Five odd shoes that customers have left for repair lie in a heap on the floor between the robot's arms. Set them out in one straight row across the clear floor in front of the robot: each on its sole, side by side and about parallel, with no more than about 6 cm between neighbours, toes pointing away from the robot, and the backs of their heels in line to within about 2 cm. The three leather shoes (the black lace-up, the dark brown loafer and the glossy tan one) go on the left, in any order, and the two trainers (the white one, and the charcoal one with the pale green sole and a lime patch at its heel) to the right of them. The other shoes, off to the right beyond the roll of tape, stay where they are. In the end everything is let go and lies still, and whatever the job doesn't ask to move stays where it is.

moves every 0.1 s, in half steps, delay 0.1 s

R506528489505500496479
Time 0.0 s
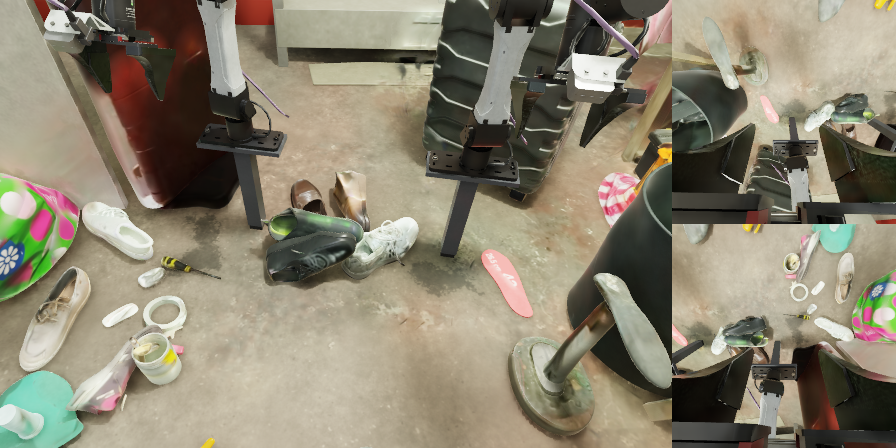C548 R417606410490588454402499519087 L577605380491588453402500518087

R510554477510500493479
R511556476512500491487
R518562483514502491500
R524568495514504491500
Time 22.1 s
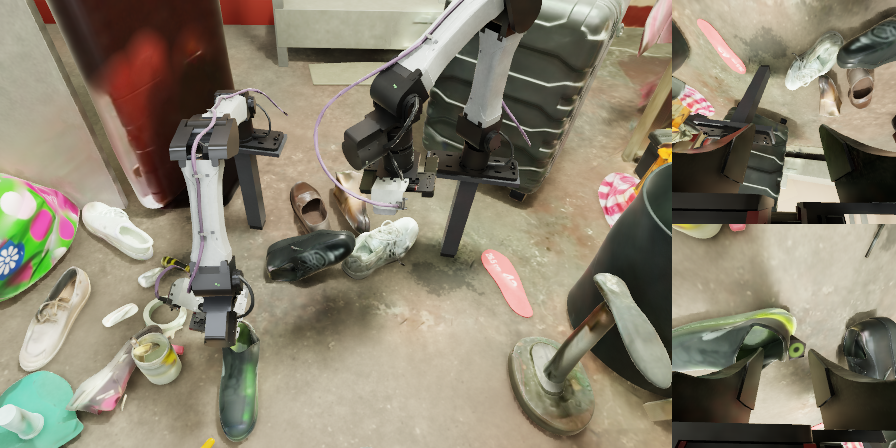C548 R441731381472593526513477596071 L534669423517599502404516523087

R480400507503480502505 L481548551508502489500
R472412517502474504500 L484548551506498492500
R466426525504468505500 L483550555503496492500
R463428529502462504500 L481560568504500491500
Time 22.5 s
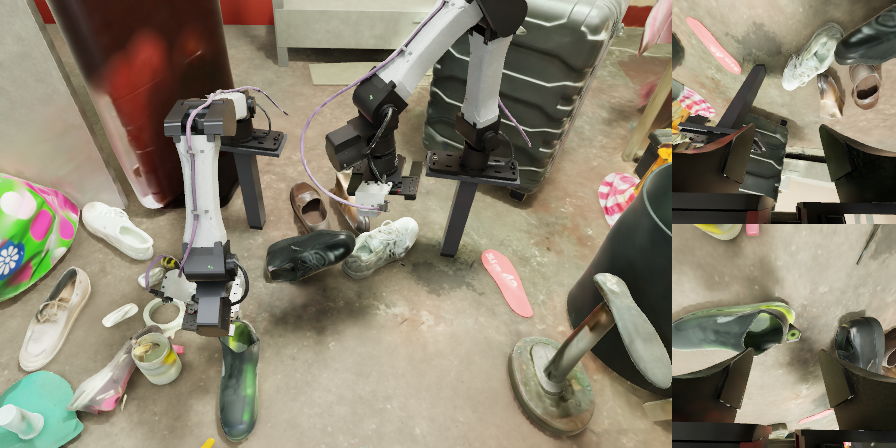C548 R440721381472593523505477597087 L529677430519598501405518527087

R467436507496468505500 L486548558506498492500
R465428493489466504500 L489548557503494492500
R464420491486464505500 L488550559501492496500
R461410498486460505500 L488560572499494494500
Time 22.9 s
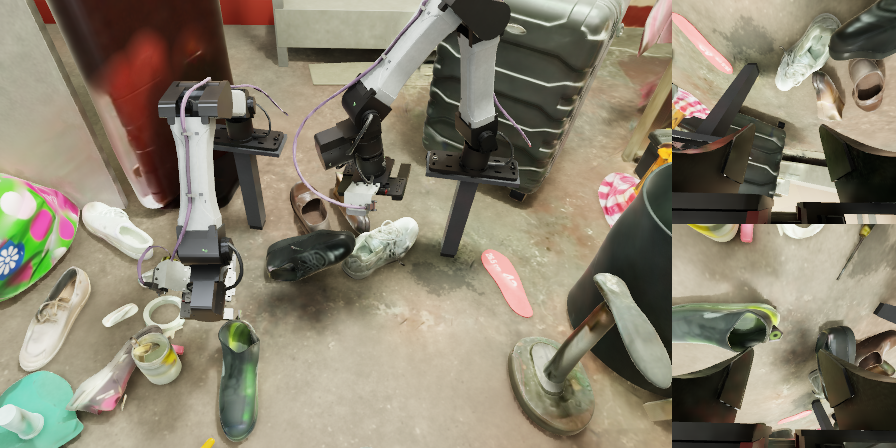C548 R438715385470593521492475597087 L525685438520598500406519528087

R464422491486468505500 L495548559500494493500
R464416491485466504500 L495546556498488496500
R464412495485464504500 L491550558496484499500
R461400505485460504500 L492560570494484501500
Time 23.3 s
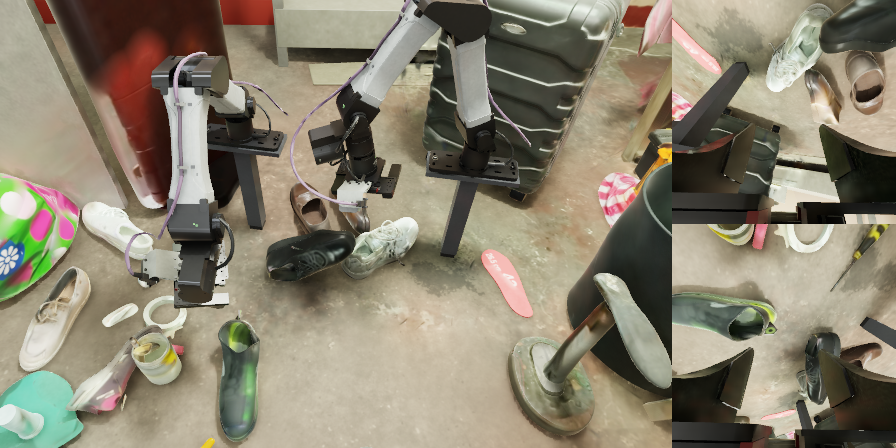C548 R434707386470594514479479596087 L522693446519598498406519528087

R466412495485468504500 L499548557497486498500
R466410495485468504500 L494548554496482502500
R466410502486466505500 L492550557494480505500
R464400515488462503500 L494560568492478507500
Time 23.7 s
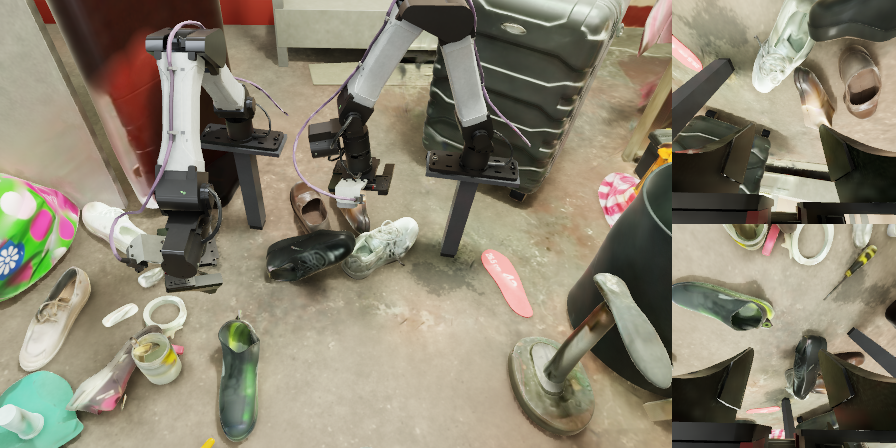C548 R431696387470595505466484593087 L519700455516599495404516523087

R470412507488468503500 L500548556493482502500
R471410508486466502500 L495550549494476508500
R474412518489464502500 L488552552493472512500
R472402527488460499500 L491564561492472514500
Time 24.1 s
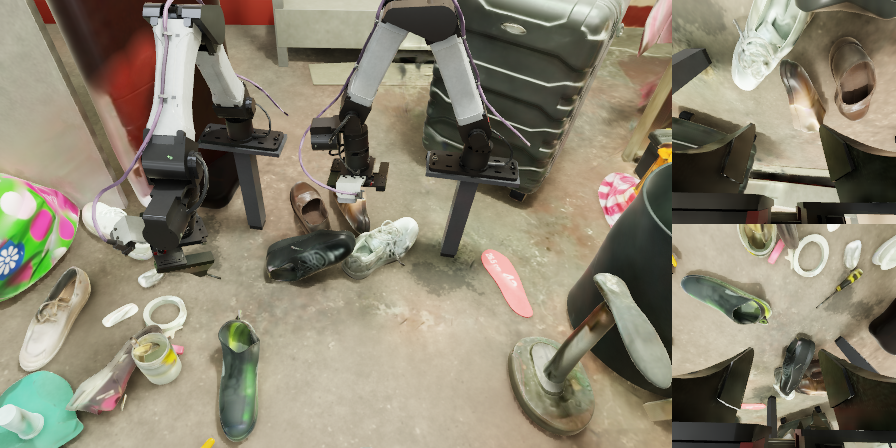C548 R427684389470595496454489588087 L516708464510599493402510516087

R477416517488468499500 L496552548493476510500
R477416520490466500500 L493558535493476510500
R480418530496462499500 L491566526493476512500
R477408537496460499500 L493582530493476512500
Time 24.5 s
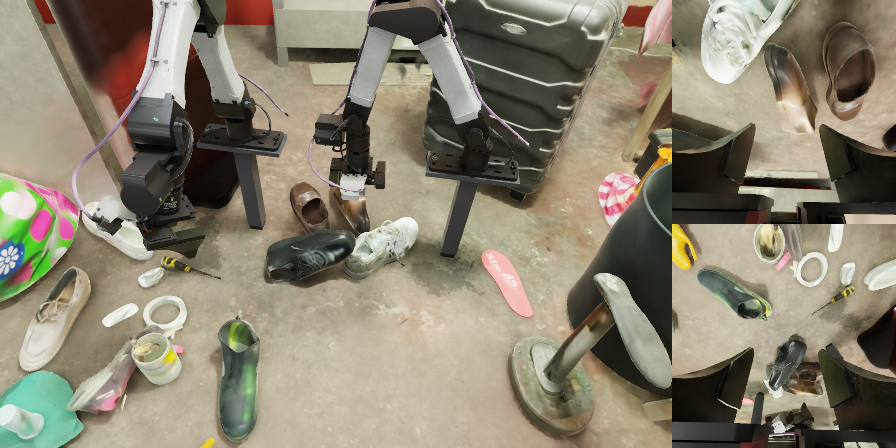C548 R423673390472595486442495582087 L514716474503600493400503507087

R480422533496468499500 L499562522494482508500
R480418530496466499500 L498536509494486505500
R479414527496462499500 L496512495495490504500
R475398523492458497500 L502508491493494500500
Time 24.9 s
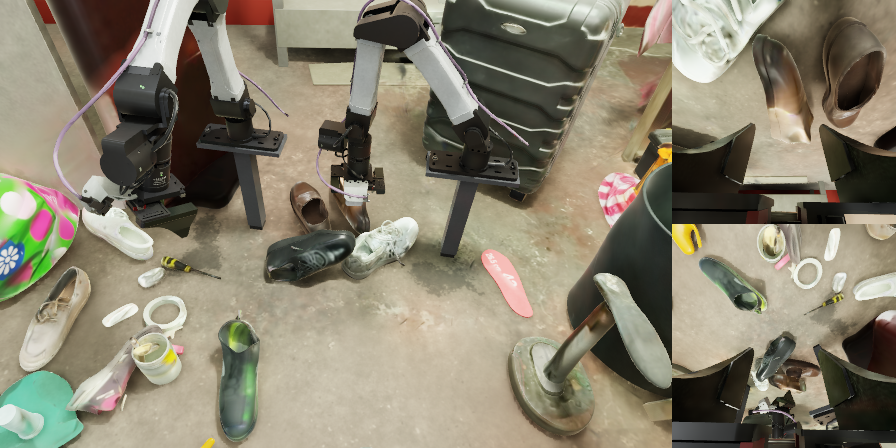C548 R420664394476595482432497573087 L513724478498600494400498500087

R471382521486454499500 L511508488492496497500
R475384523484454501500 L514508488492498494500
R482398527489456502500 L516508489492500494500
R489420524492462501500 L516508492495500494500
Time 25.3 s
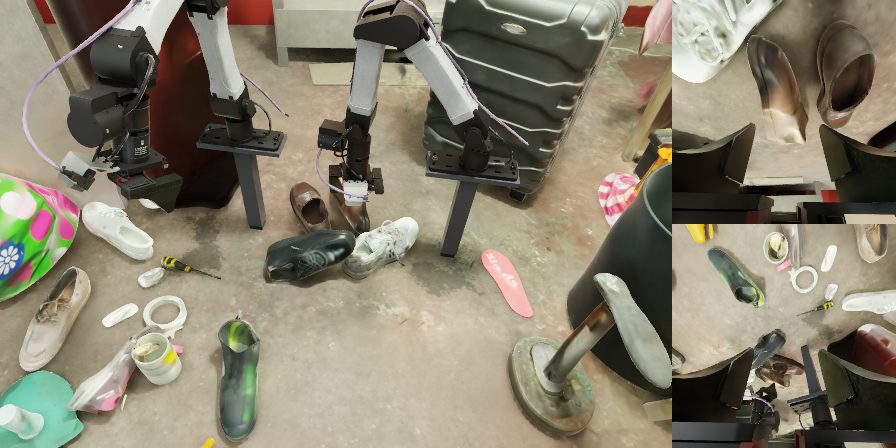C548 R414651396480595475421500561087 L512724478497600492400497498087

R493432522492466504500 L514504495496500495500
R495438526491470506500 L511502498
R495438524487474508500 L510500497
R494438518484478508500 L508500499
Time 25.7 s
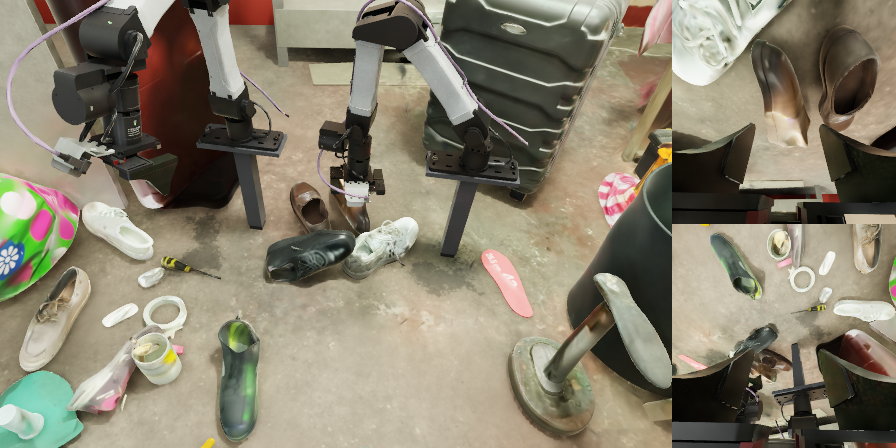C548 R413645399485595473414501551087 L513725477498600491400498497087

R494442515484480508500 L506500499
R495448514487482508500
R494450511487482508500
R494450511487484508500
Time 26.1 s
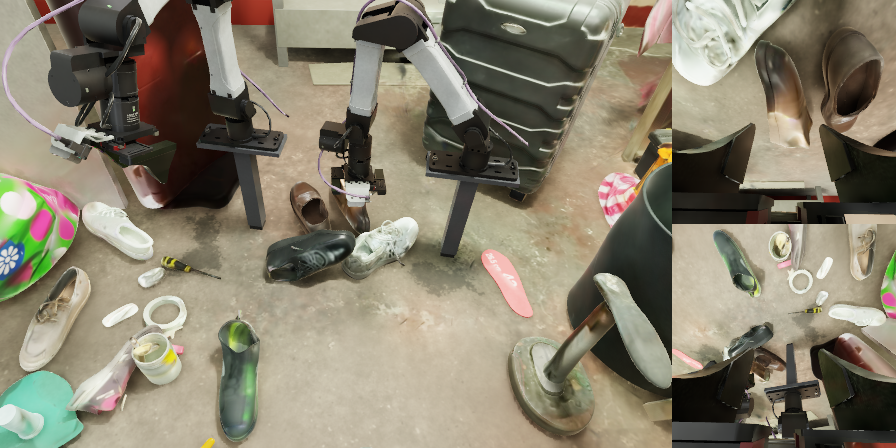C548 R412642402485594470411501545087 L514725477499600490400499498087

R496448509487484508500
R495452506487488508500
R498458503487490508500
R498462503488492506500
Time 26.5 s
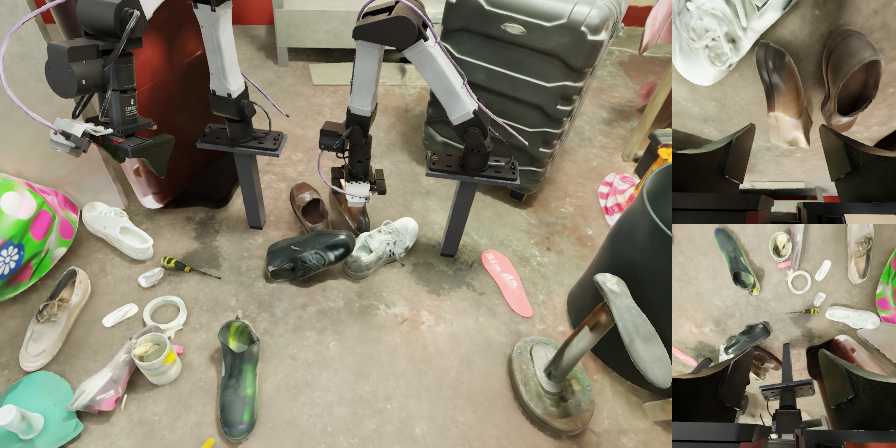C548 R411640403486594469409500541087 L514725477499600490400499498087

R499464502488492506500
R499464502488494506500
R499464502486494505500
R499466502488496506500
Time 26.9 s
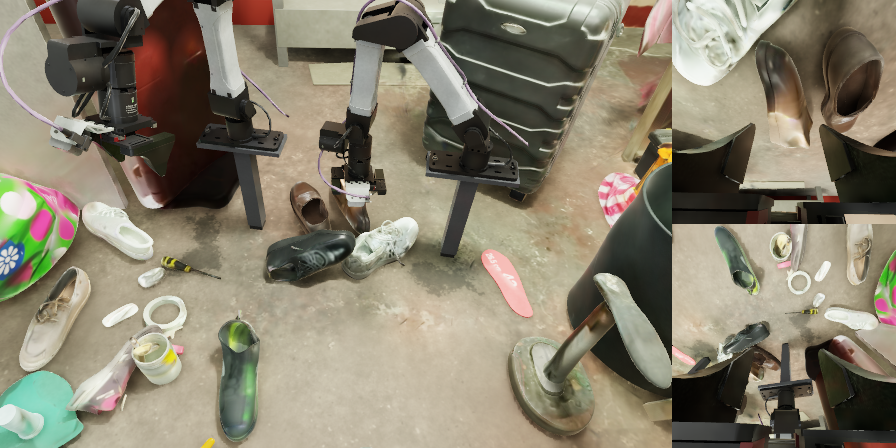C548 R411639403486593467408500540087 L514725477499600490400499498087

R498478499492496504500
R500492497
R500504500
R500506500
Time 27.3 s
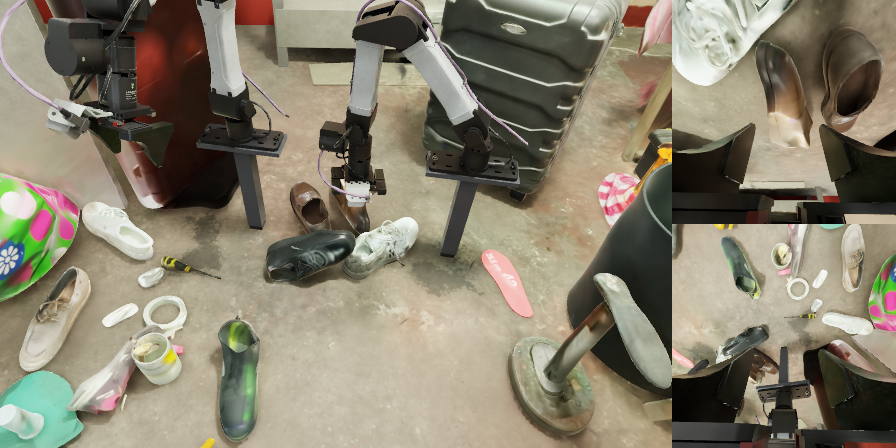C548 R411634403484591463408500538087 L514725477499600490400499498087

R500506500
R500506500
R500506500
R500506500
R500506500
R500506500
R500506500
R500506500
R500506500
R500506500
R500506500
R500506500
R500504500
R500504500
hold
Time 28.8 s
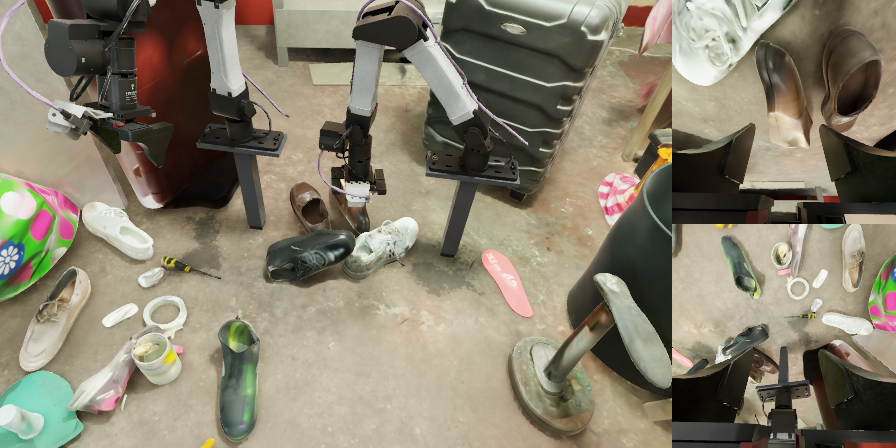C548 R411635403485592463407500538087 L514725477499600490400499498087

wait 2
L502510504
L502522507
L501538508
L493546510
L479546511502498507500
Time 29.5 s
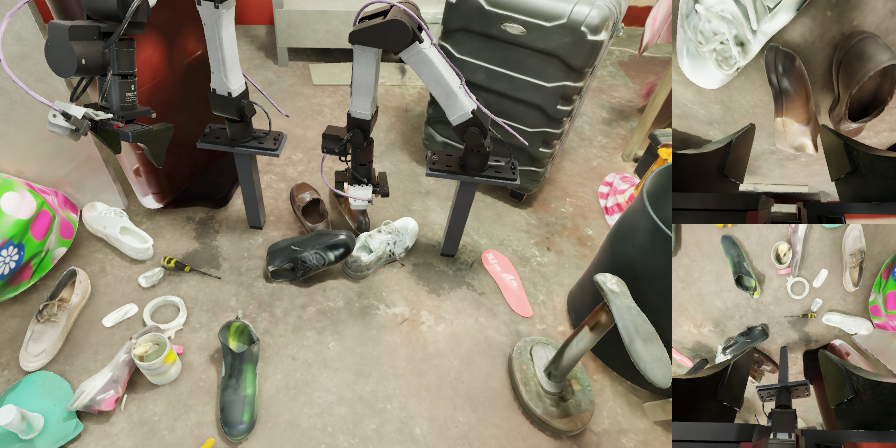C548 R411635403485592463407500538087 L517729477503599489400503499087

L469544514504498511500
L465544516504498511500
L468544516504498511500
L469546514504498511500
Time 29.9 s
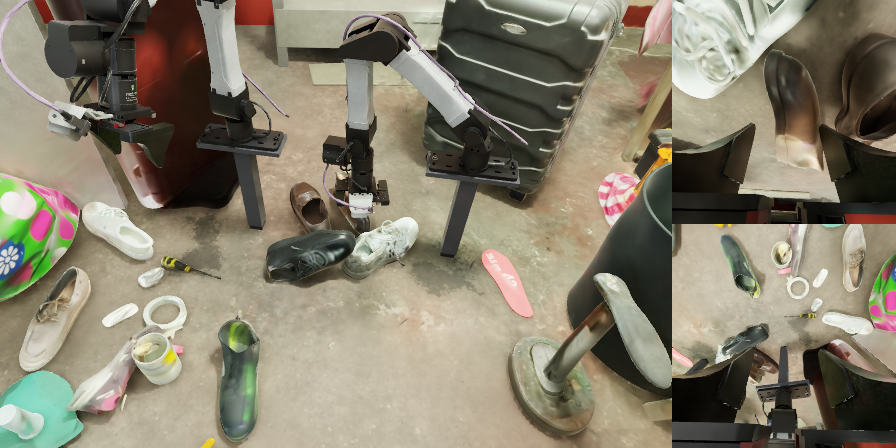C548 R411635403485592463407500538087 L517737477504599489400503498087

L474546515503498510500
L475540513504498508500
L484540518506502505500
L495528524512504501500
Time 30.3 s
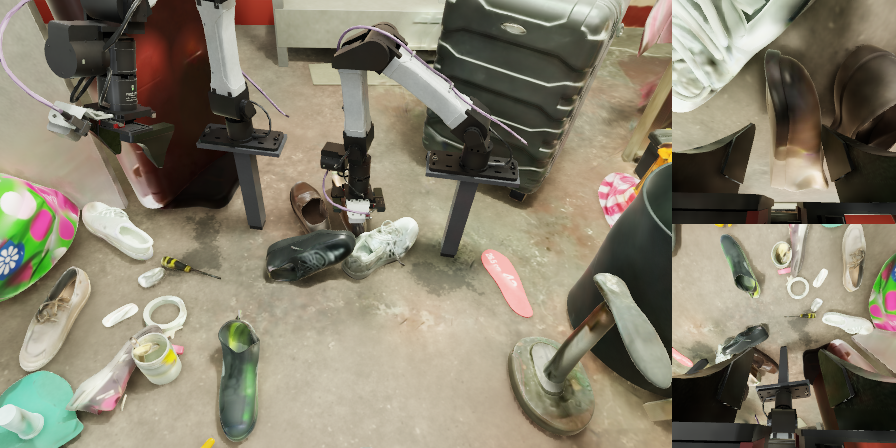C548 R411635403485592463407500538087 L513743476499599484400498495087

L506518525512506497500
L515512524515506494460
L515512524515508494460
L525512524513508490460
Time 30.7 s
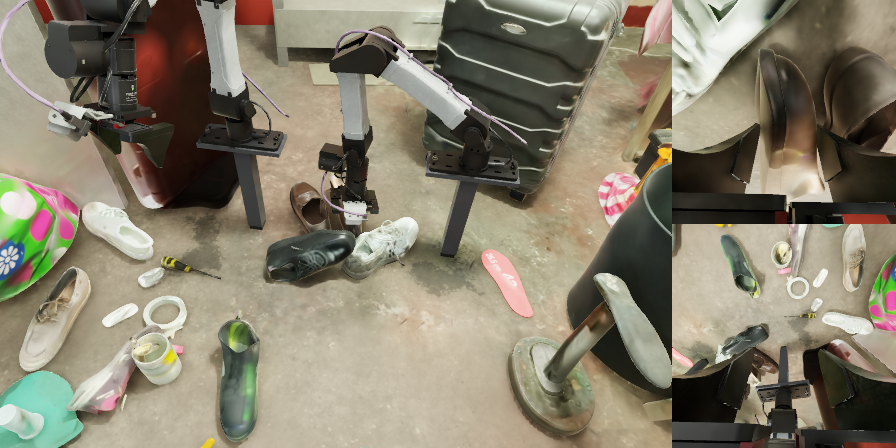C548 R411635403485592463407500538087 L510744476495598484400494494074

L526512522513506490460
L526512522513506490460
L526512522513506490460
L525488517513506490490
L527466511513506490490
L526426502513506490490
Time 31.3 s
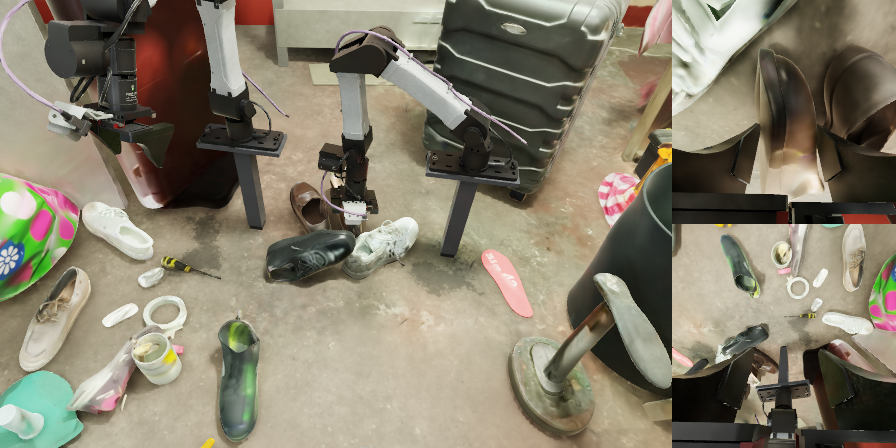C548 R411635403485592463407500538087 L511744476495599484400494495073

L519384495513506492490
L490348493513504500490
L477336485510502503460
L478382489509502502460
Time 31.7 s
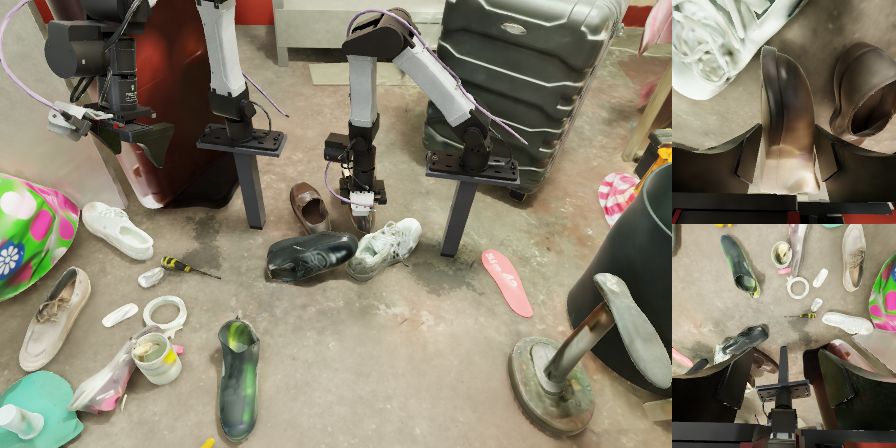C548 R411635403485592463407500538087 L516730474499599486400499497068

L494432495507502498460
L509472502506504495490
L510484503506502495490
L498482506508502499490
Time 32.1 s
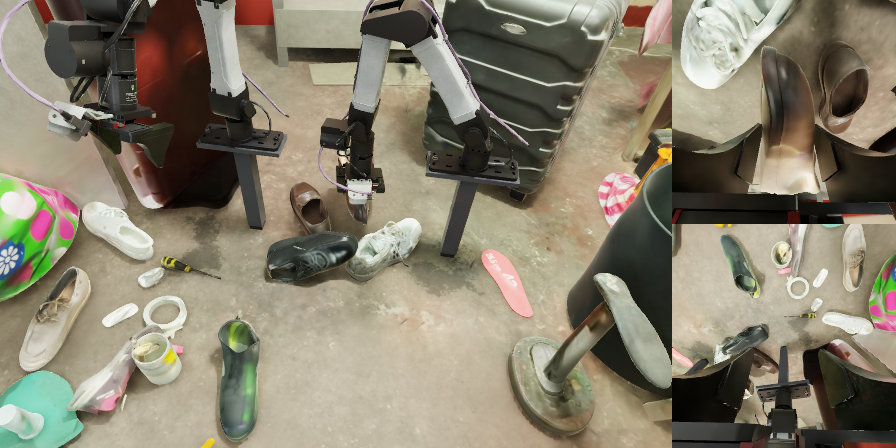C548 R411635403485592463407500538087 L515721472499599486400499497068

L488482509509502502490
L484482511508500503490
L483482509506500505490
L481484508506500505490
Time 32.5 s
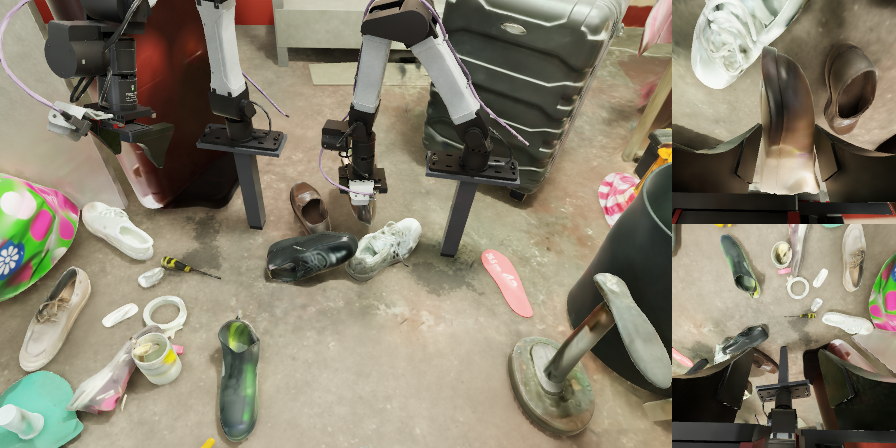C548 R411635403485592463407500538087 L516720472502599487400501498068

L484490508504500505490
L490496503
L493500502
L493500502
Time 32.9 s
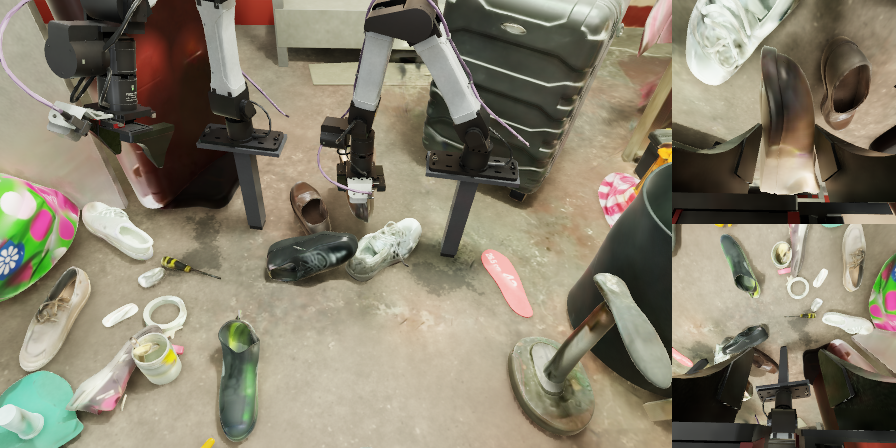C548 R411635403485592463407500538087 L515719473500599489400500498068

L493500502
L496500502
hold
hold
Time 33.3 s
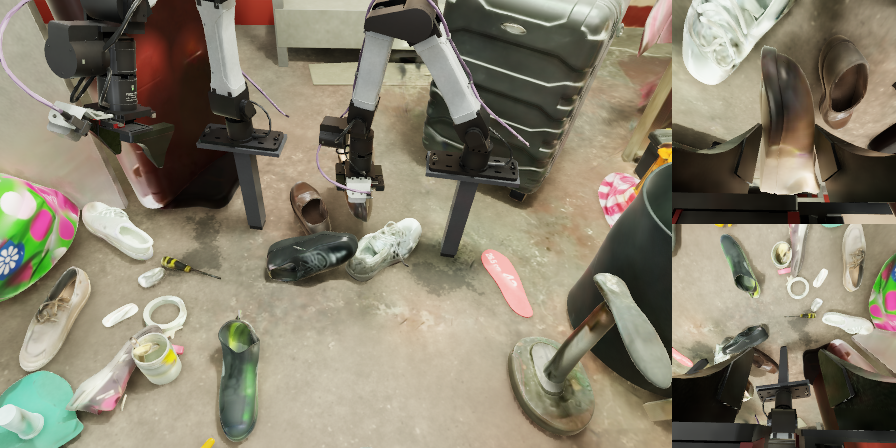C548 R411635403485592463407500538087 L514718473499599489400499498068

hold
L477500480510494503490
L453498462521490506490
L454498465518490506490
L466468446526496505490
L488440436536502502490
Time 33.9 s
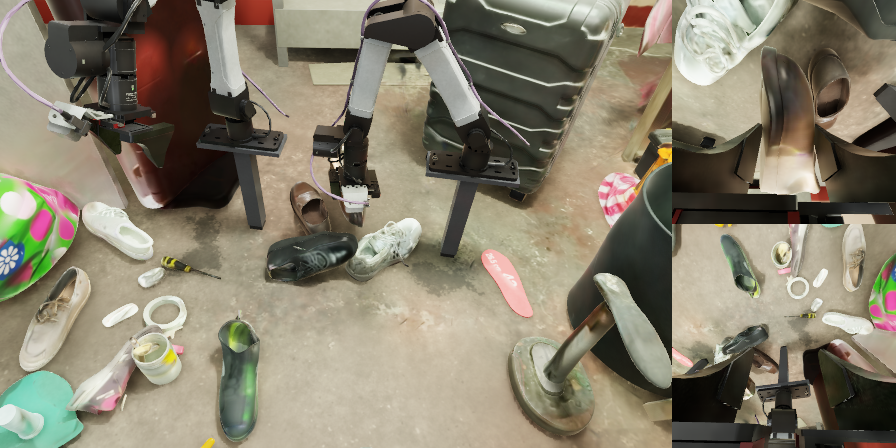C548 R411635403485592463407500538087 L509717467499600495400498490068

L515418421545506507490
L528408403546504509490
L540438417536506515490
L546470439531510516490
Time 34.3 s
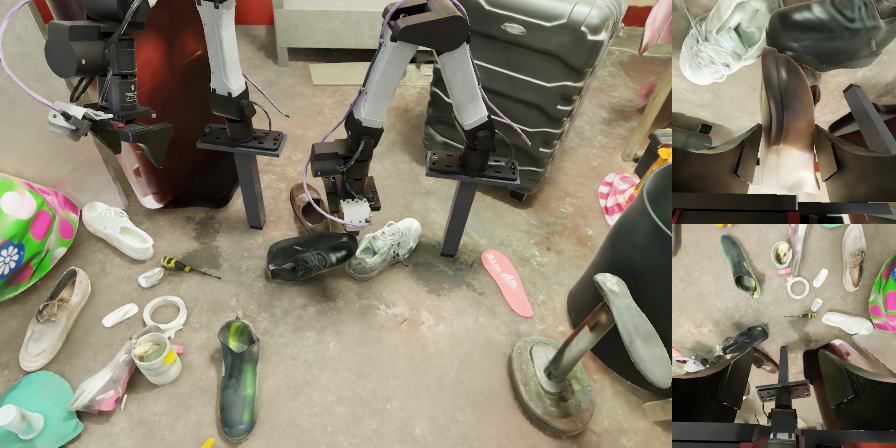C548 R411635403485592463407500538087 L506705448491599511402493483068

L546494452527508518490
L533498477523510515490
L509502469516506522490
L494508455511500528490
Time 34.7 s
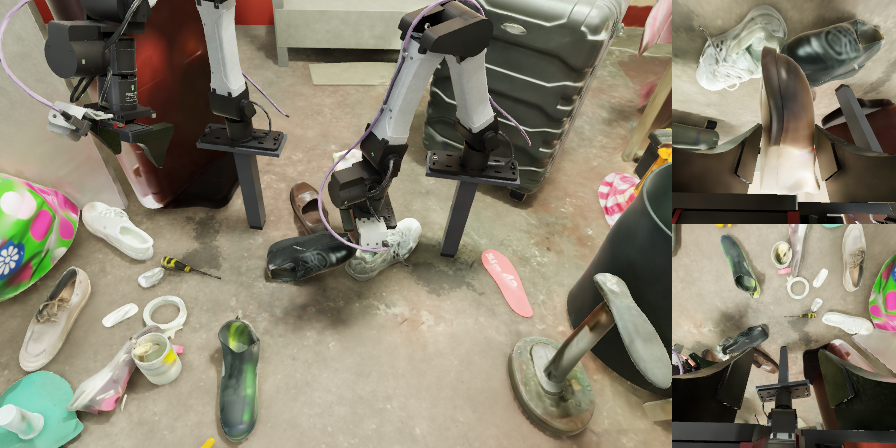C548 R411635403485592463407500538087 L512703436485597519402489481068

L489516442507496533490
L492520451507494528490
L492528454503496525490
L488530453502496527490
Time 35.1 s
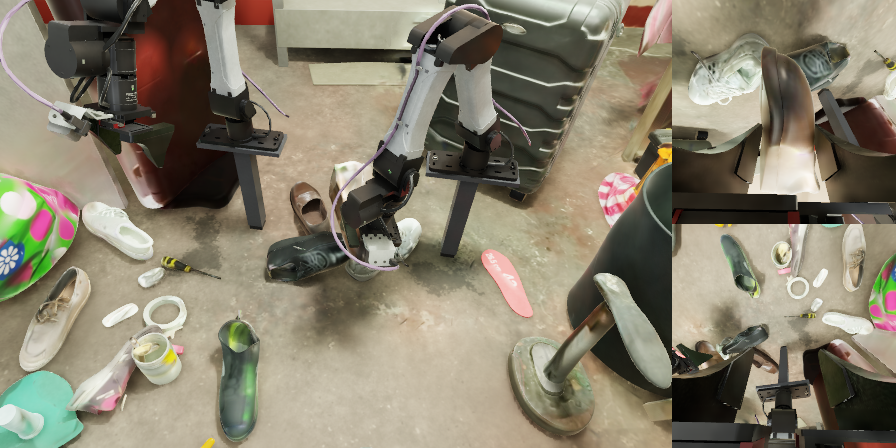C548 R411635403485592463407500538087 L512703424472595516406476477068

L484532442501494531490
L483526449501494528490
L476522442497494530490
L466518432493494535490
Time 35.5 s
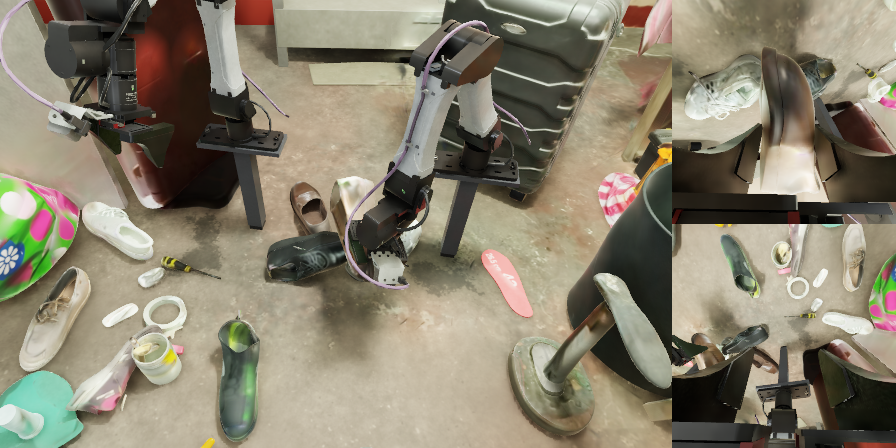C548 R411635403485592463407500538087 L513707417466593513409470473068

L463520419491492538490
L468518433493492532490
L468516433490492533490
L466514432489494534490
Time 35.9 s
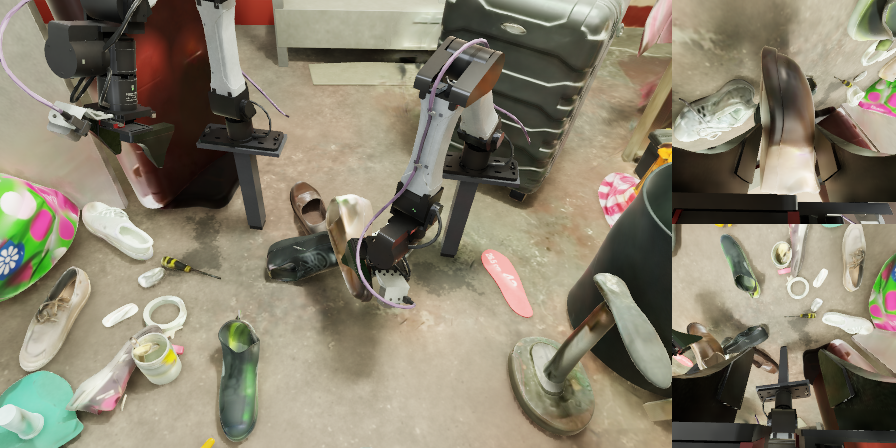C548 R411635403485592463407500538087 L511711404455589505414458469068

L466518419487492538490
L472514428489494534490
L470512424486494535490
L468510423485494536490
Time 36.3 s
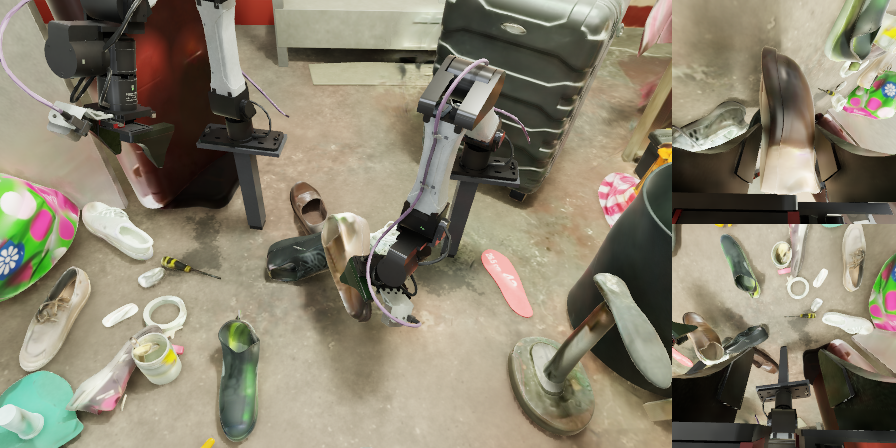C548 R411635403485592463407500538087 L510714393447585497421449467068

L468512413483492539490
L473510429483494535490
L476508426481494535490
L475506421478496539490
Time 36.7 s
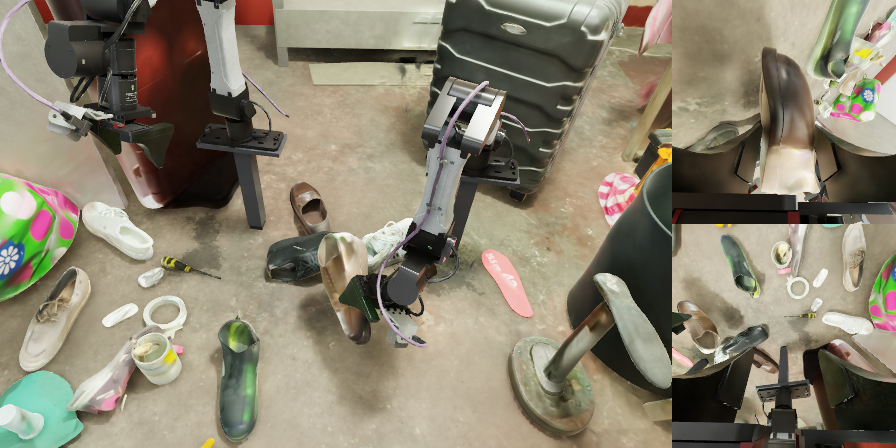C548 R411635403485592463407500538087 L509717382440579488427439467068

L475510408476494542490
L478504423479494537490
L482508424478494539490
L481512425477496540490
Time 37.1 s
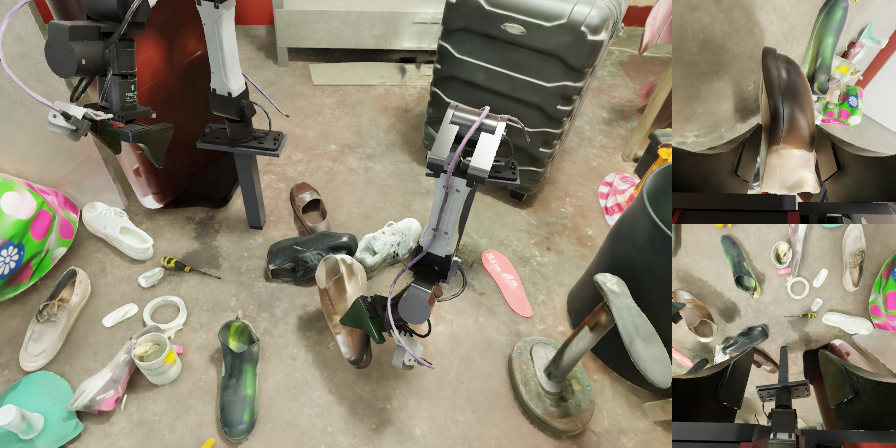C548 R411635403485592463407500538087 L509721370433571479435430470068

L483520419474496541490
L487512435478496536490
L488510453480498533490
L483510467483502529490
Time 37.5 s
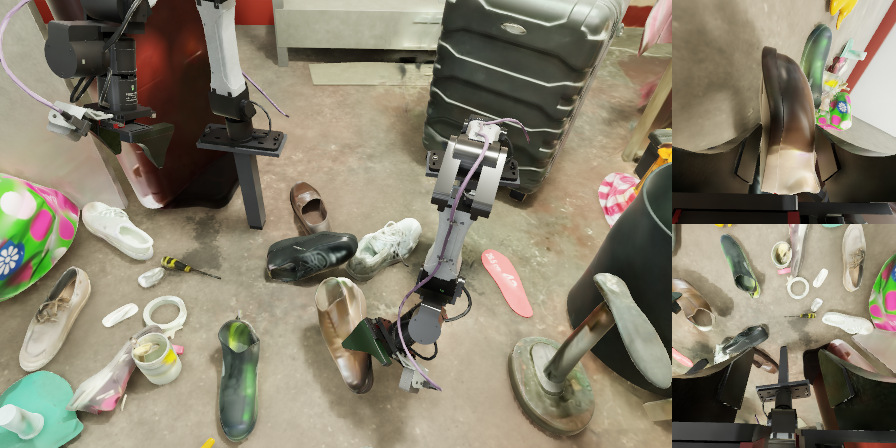C548 R411635403485592463407500538087 L509728360428563471443423473068

L481514475484504528490
L486516482486502525490
L490510487487502523490
L490502487489502522490
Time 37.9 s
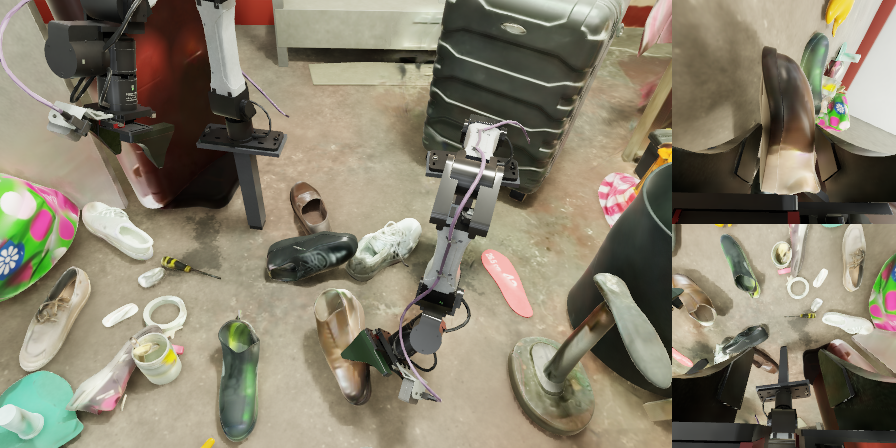C548 R411635403485592463407500538087 L508733357426559469446419476068

L489498484487502523490
L489496484487502523490
L491498486489502522490
L492502491490502520490
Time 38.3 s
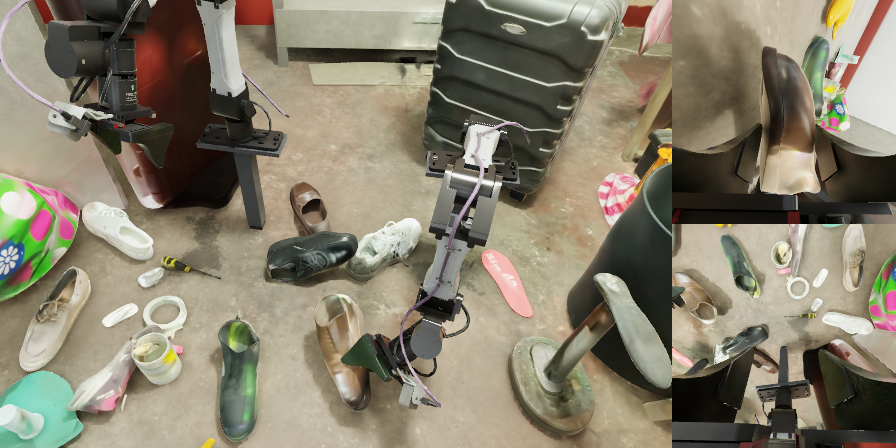C548 R411635403485592463407500538087 L508736355424557468448418477068

L492496494490502520490
L491492496490502520490
L491486498491502518490
L491484496491502518490
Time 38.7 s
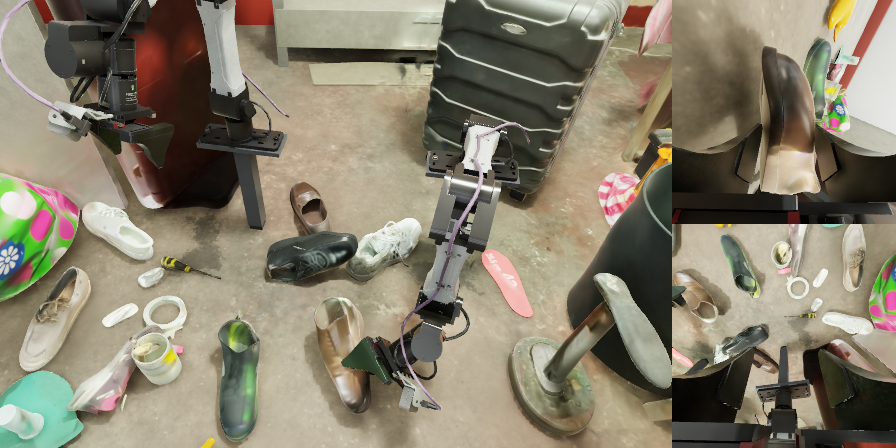C548 R411635403485592463407500538087 L508738355424556467448417477068

L491484496491502518490
L491484496491502518490
L492484497491502516490
L493484492490502513490
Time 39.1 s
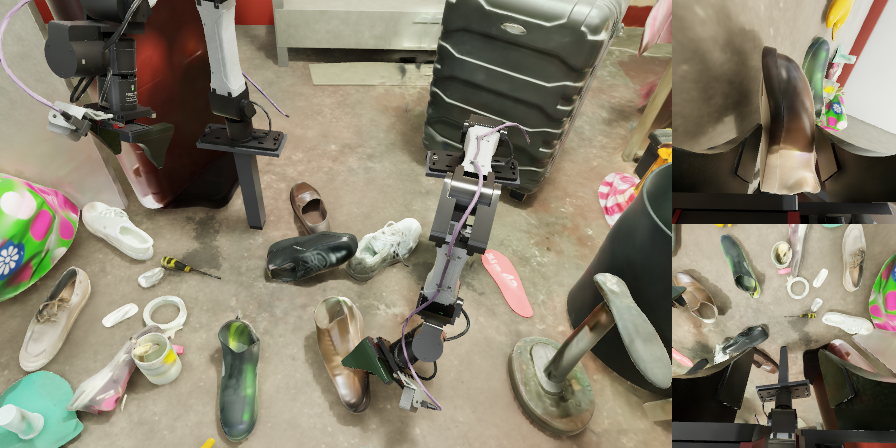C548 R411635403485592463407500538087 L508738356422554468451416476068

L491480488487502510490
L494480485487500508490
L495484486489500504490
L497492490492500501490
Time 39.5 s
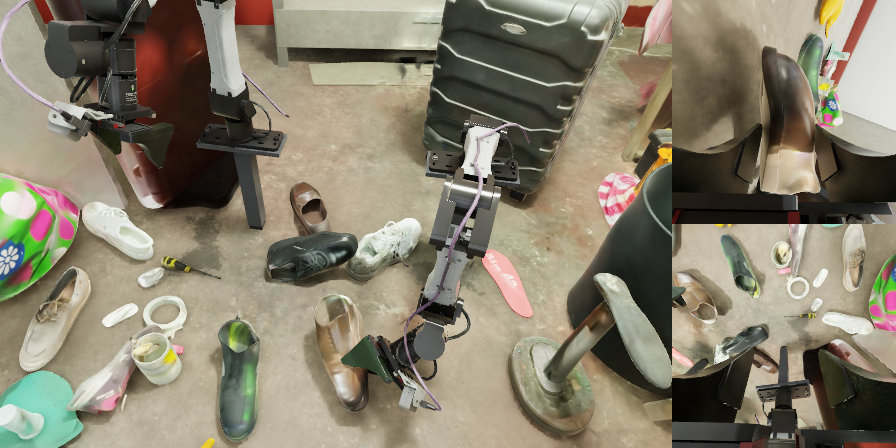C548 R411635403485592463407500538087 L507736355420550467455413479068

L499498494
hold
hold
hold
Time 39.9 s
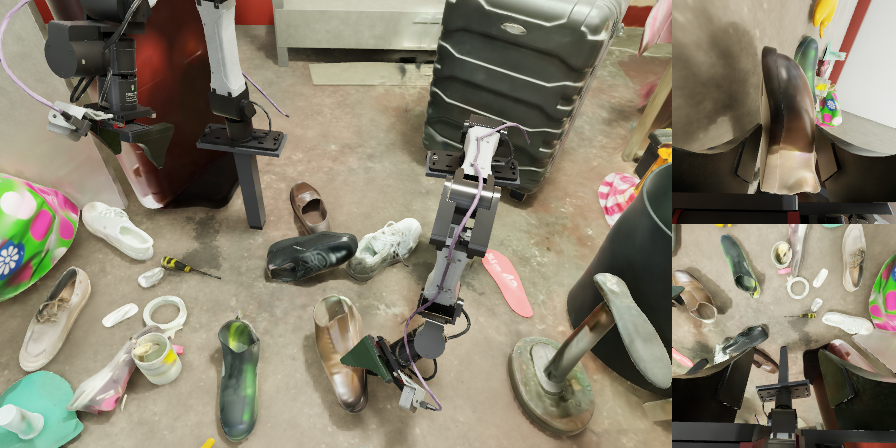C548 R411635403485592463407500538087 L507735355419548466456412481068

L504504498496496505490
L507508500492492511490
L510508500489488517490
L513508502490486520490
L511500498489486522490
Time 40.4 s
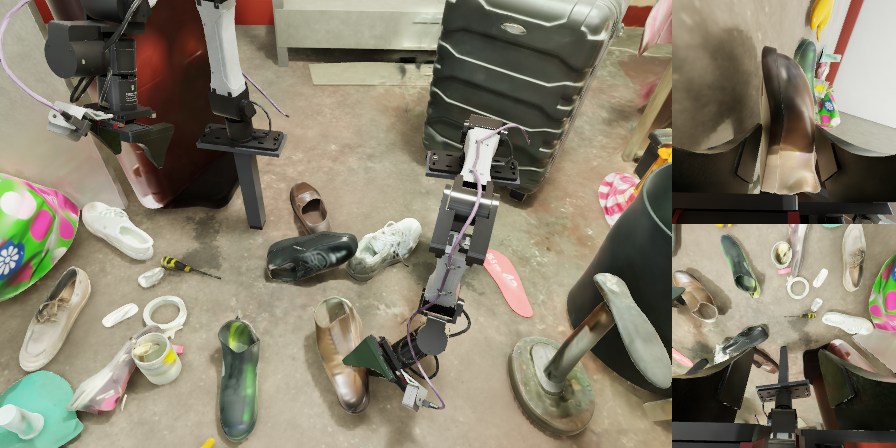C548 R411635403485592463407500538087 L508738355418544462460410483068

L506490492485486523490
L504484485481486525490
L505480484481486525490
L505480486485488519490
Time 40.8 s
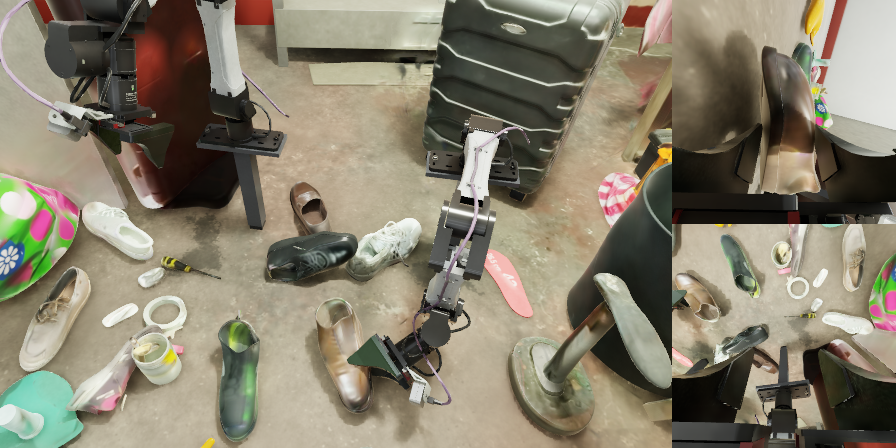C548 R411635403485592463407500538087 L510741357417534456470406485068

L504478488490492513490
L501476486491494508490
L499476484491494506490
L500480487492494504490
